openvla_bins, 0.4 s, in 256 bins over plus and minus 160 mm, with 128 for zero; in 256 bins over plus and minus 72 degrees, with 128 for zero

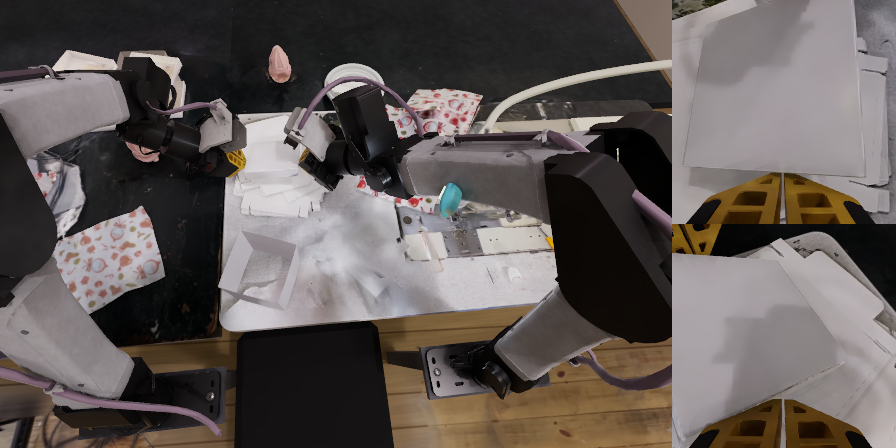R -56 -126 586, -67 -15 73, 43 -88 21, 0. L -183 -116 588, 68 19 71, 10 93 -34, 0. Camera 572, 5 -38 -92

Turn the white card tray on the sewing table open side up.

135 126 123 94 113 137 0 127 125 119 91 133 106 0
